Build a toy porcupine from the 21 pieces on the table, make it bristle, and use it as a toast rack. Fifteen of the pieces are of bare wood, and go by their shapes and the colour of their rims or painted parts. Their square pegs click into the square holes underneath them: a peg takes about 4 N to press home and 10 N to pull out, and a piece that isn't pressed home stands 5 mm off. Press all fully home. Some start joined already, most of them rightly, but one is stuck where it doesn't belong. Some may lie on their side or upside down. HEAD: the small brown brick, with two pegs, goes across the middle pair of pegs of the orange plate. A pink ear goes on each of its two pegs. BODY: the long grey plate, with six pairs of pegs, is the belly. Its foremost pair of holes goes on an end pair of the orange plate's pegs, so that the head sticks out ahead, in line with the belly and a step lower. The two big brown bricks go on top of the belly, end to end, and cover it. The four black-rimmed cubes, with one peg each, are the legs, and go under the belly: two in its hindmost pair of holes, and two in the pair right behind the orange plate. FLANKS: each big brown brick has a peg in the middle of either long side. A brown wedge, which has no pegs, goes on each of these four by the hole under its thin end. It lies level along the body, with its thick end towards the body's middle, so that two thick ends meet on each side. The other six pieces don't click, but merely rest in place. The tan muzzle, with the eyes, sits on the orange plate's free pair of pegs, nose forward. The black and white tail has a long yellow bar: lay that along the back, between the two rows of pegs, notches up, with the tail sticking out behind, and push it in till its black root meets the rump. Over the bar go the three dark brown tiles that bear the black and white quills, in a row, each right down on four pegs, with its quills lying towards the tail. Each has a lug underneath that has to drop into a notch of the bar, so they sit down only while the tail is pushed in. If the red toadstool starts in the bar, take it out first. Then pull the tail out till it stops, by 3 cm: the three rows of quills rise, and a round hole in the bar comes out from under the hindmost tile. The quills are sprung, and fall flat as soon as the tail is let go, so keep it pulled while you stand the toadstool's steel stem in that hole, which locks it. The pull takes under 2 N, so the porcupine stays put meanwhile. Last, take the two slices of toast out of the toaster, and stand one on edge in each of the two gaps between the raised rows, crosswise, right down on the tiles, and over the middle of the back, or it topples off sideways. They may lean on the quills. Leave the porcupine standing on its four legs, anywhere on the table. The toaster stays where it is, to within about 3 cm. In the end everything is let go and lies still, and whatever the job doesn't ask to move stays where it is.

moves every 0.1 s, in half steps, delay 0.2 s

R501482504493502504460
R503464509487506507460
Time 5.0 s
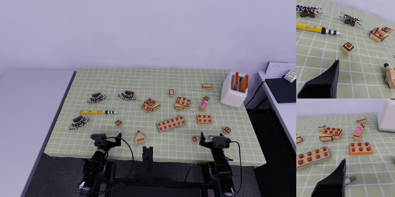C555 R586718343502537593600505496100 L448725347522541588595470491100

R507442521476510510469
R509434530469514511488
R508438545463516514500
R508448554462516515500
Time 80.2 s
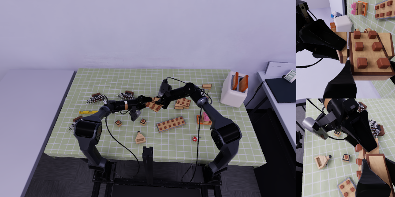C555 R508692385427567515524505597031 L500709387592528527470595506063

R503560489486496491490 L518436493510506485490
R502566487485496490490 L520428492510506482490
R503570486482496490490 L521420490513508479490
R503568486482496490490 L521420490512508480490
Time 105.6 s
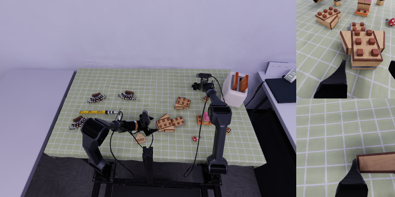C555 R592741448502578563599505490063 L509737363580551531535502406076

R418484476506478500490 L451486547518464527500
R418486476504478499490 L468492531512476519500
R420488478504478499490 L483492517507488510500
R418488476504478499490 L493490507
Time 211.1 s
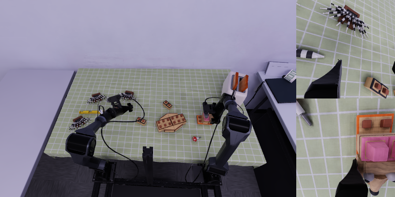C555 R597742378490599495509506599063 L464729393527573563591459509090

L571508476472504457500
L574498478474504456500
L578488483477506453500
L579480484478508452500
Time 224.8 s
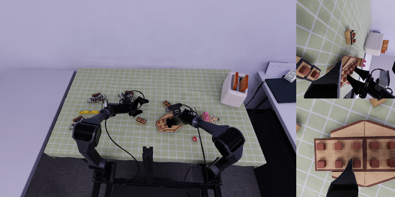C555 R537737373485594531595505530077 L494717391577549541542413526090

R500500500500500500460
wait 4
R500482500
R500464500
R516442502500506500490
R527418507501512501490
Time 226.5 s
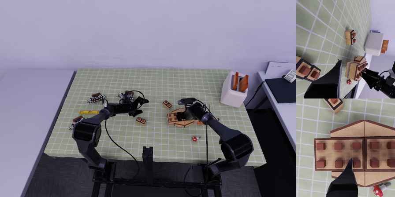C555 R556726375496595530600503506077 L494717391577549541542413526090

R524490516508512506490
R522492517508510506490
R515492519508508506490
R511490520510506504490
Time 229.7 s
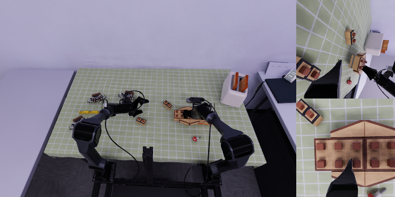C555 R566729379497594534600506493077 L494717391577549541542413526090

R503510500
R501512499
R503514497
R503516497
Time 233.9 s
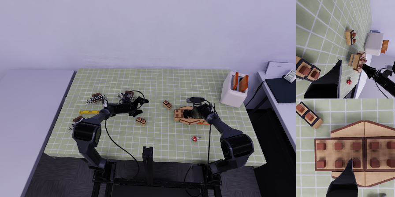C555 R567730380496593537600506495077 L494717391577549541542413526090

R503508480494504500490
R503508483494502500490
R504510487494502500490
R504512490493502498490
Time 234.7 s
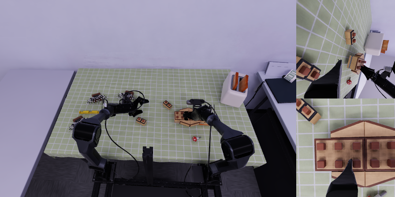C555 R567731378497594535600506494077 L494717391577549541542413526090

R501506496
R500512492496502501490
R502518487493502501490
R503524483492502500490
R502530479489502500490
R502536473487504501490
R503542469484504501490
R505546465483504500490
R505548462480506500490
R506552458479506501490
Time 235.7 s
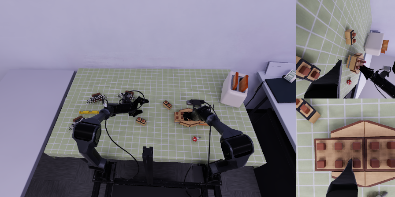C555 R567733378497594535600506494077 L494717391577549541542413526090

R506556455477508500490
R506562452475508500490
R506558452476508501490
R508554453477508500490
R505544462483506500490
R503534469486504500490
R505526476490504501490
R503520483492502500490
R502518487494502500490
R502512493497500500490
R501504499500500500490
R500496506503498500490
R500498506
R499498504
R499498504
R500498503
R500498503
R499498504
R499498504
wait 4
R500478503 L499500499
R500458500501500501490 L497500497501500501500
R484438510500490500490
R467418524503480500490
R467420532507478502490
R453428546513470502490
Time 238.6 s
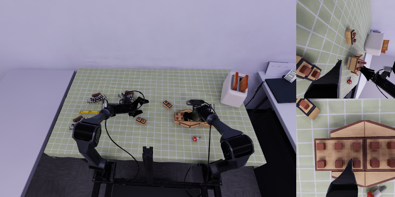C555 R566731377496595530600506495077 L494717390577549541542413526090

R441440552510464502490
R431448556510456502490
R424448560510454502490
R423450561511454503490
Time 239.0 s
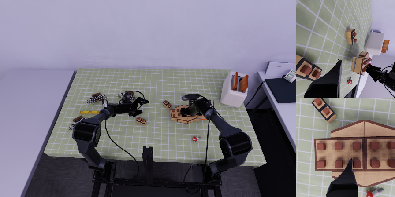C555 R559724382491595529599506510077 L494717390577549541542413526090

R423452561511454503490
R421454560511454503490
R420456558511454503490
R419460557513454504490
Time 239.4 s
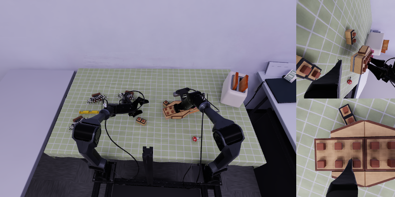C555 R547722390484595525594507534077 L494717390577549541542413525090

R426462553513456504490
R444462540513468504490
R453466535511472506490
R457468531511476506490
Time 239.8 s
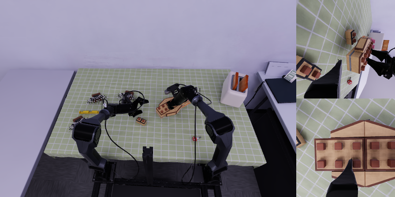C555 R536723398478595521584508554077 L494717390577549541542413525090

R459470529511478506490
R463468525513482504490
R466464522513484504490
R473464518511488506490
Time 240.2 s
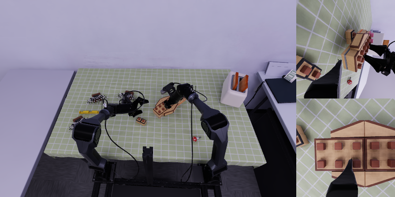C555 R531725401475595517577508564077 L494717390577549541542413525090

R480468514511492506490
R486472511511496506490
R489476511511498506490
R489480511511498506490
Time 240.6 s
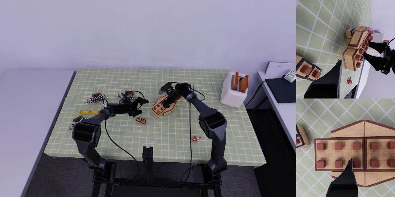C555 R528726402474595517574508567077 L494717390577549541542413525090

R489484508510498504490
R490484507507496504490
R491484506507496504490
R491482503506496503490
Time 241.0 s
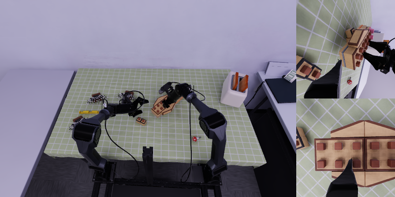C555 R528726403473594519574507567077 L494717390577549541542413525090

R491482503506498503490
R491482503506498503490
R493482504506500503490
R493484504506500503490
R494484503
R494486503
R496486501
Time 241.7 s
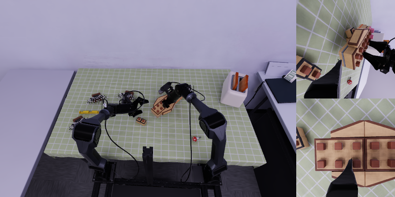C555 R527726403473594520573507568077 L494717390577549541542413525090

R497486503
R499488504
R500488506
R500490506
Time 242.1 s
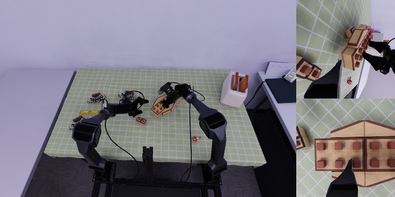C555 R527726403472594520573507569077 L494717390577549541542413525090

R501490504
R501492504
R500496503
hold
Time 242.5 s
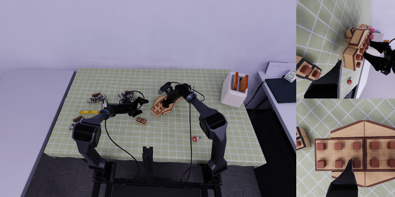C555 R527725403472594520572507569077 L494717390577549541542413525090

hold
hold
hold
R500502500
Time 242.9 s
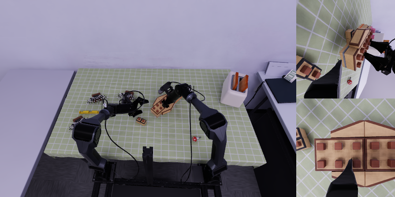C555 R527725403472594521573506569077 L494717390577549541542413525090

R500504497
R500504494
R499506493
R500508492
R499510490
R499512493
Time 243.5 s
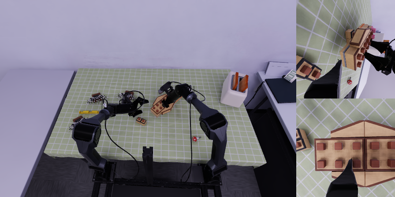C555 R527724403472593522573506569077 L494717390577549541542413525090

R499514493
R500516494
R500518494
R499516496
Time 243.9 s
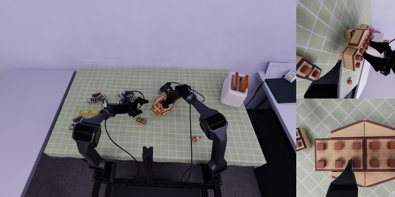C555 R526725403472593522573506569077 L494717390577549541542413525090

R499516496
R499514496
R499514496
R499514496
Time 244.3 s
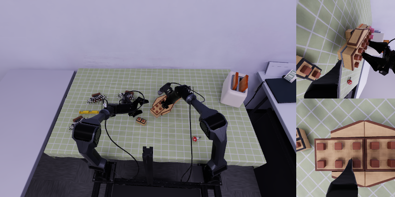C555 R526726403471593522573506569077 L494717390577549541542413525090

R500514497
R499514499
R499514499
R499514499
R497514500
R497514500
R497512500
R499510499
hold
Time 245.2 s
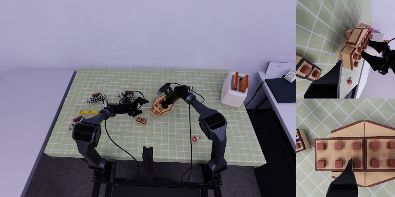C555 R525727403471593522573506569077 L494717390577549541542413525090

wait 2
R501510496496500499490
R504518493494500497490
R506524489493500496490
R509532483490500496490
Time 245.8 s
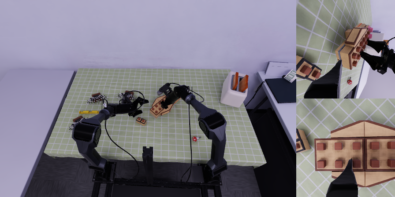C555 R525728403472593522573506568077 L494717390577549541542413525090

R509542480486500494490
R510550476485500493490
R513556473482500493490
R515564469480500491490
R516570465477500491490
R518576461476500490490
R519580456475500488490
R522588454472500488490
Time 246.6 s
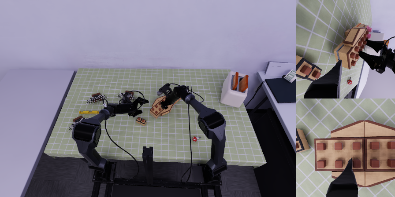C555 R525729403472594521573506568077 L494717390577549541542413525090

R523594449468500487490
R525602445466500485490
R525602445466500485490
R523600447466500485490
R520584455472500488490
R517568463477500491490
R515556469482500493490
R513544476486500494490
R510532482490500496490
R506518489496500499490
R504506496500500500490
R501494501504500501490
R501494501
R501496501
R501496501
hold
R501496501
R501496501
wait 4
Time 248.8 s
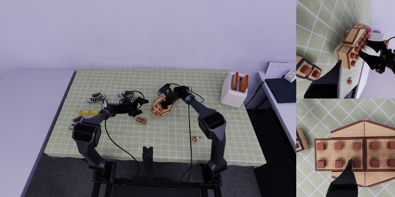C555 R525729403472593522573506568077 L494717390577549541542413525090

hold
R501480499 L490504504492494500500
R501462499499500499490 L480508508482490501500
R486438494499494499490 L469512517470484501500
R469418491499488499490 L463512522466482500500
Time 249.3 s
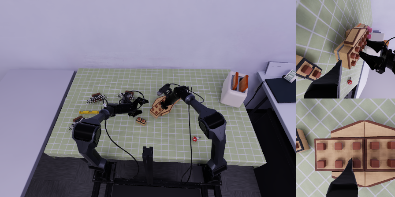C555 R525728403472594521573506568077 L493718390576551541542414529090

R475432494501490499490 L471508519475486500500
R459450490501484499490 L471514517472486500500
R448466484499480499490 L469516517466486500500
R437476484497474497490 L463516519460482497500
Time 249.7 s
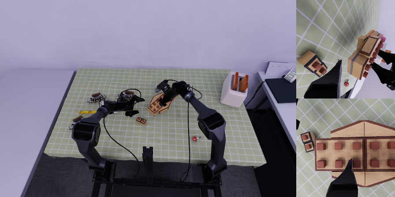C555 R521719402470593520569507572077 L487719394572557540539419544090

R427484482497472497490 L459518521459480498500
R424496482499472499490 L457520519458480499500
R424504482499472499490 L457520519458480499500
R427518485499474499490 L459520518458480499500
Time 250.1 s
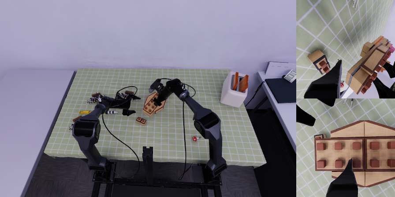C555 R510715401468593517559506580077 L480722398568564536533430563090

R435524488499476499490 L462518515460482499500
R456520492497484500490 L473514512470488498500
R477514494497492500490 L473514512470488498500
R493506496 L473514512470486498500
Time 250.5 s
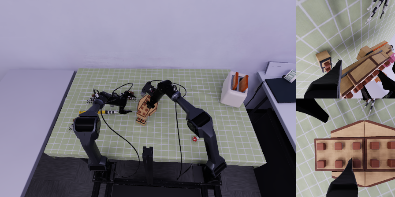C555 R497720398466594511546506589077 L472726402564572529524446581090

R501500499 L474512511473488498500
R503500500 L477512508475488500500
R501502501 L480510508477490500500
R501500501 L484510507479490498500
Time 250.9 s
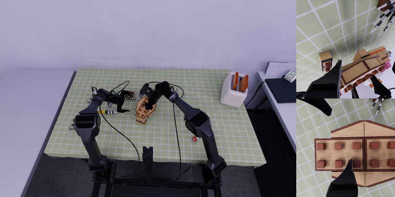C555 R496722397467594510545507589077 L468727404562575524519456588090

R500500503 L484510507480492500500
R500500503 L486508505483494500500
R500504500 L493506504489496500500
R500508500 L496504501492498500500
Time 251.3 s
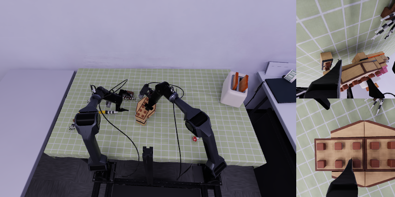C555 R496723397467594510545506589077 L465729405561577520515465592090

R500506500
hold
R499494501
R499494501 L501504501
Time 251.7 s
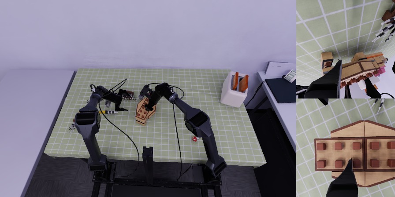C555 R496725397467594510545507589077 L464729405560578518514468594090

R499494501
R500496503
R501496501
R501496501
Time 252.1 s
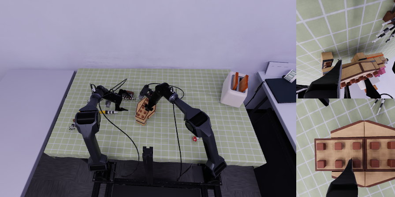C555 R496725397467594510545507589077 L464730406561578517513469594090

R500496503
R504498504
R507502507
R508506506
R508508506
R506510503
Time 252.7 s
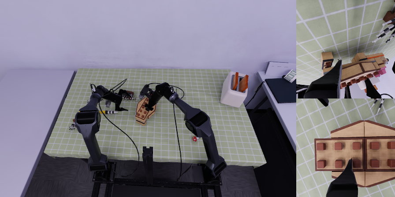C555 R496724398466594510545507589077 L464730406561578517513469594090

R506512500
R504514499
R503514497
R501514499
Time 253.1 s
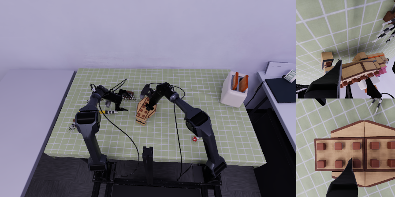C555 R497725398466593510545506589077 L464730406561578517513469594090

R501514499
R501512499
R501512499
R501512499
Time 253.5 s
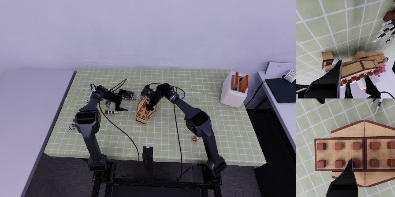C555 R497726398466593510545507589077 L464730406561578517513469594090

R503510497
R503510497
R503510497
R503510497
R503510497
R503510497
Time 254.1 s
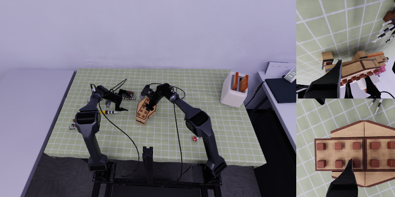C555 R497726399465593510545507589077 L464730406561578517513469594090

R503508497
R503508497
R501508499
R501508499
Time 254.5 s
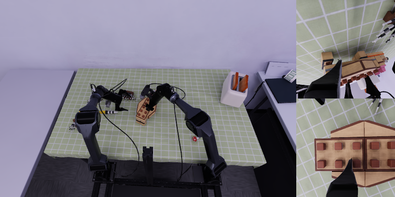C555 R497726399465593511545507589077 L464730406561578517513469594090

R501506499
R501506499
R501506499
R501506499
R501506499
R501506499
R501506499
R501504499
R501504499
R501504499
R501504499
R501504499
R500504497
hold
R499504499
R496504499
R496504499
R496502499
R496504499
R496504501
R494504500
R493504501
R493502501
R493502501
R493504501
R491504503
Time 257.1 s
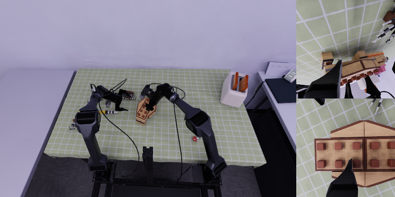C555 R497726399465593510545507589077 L464730406561578517513469594090

R491504503
R491504503
R493502501
R494502503
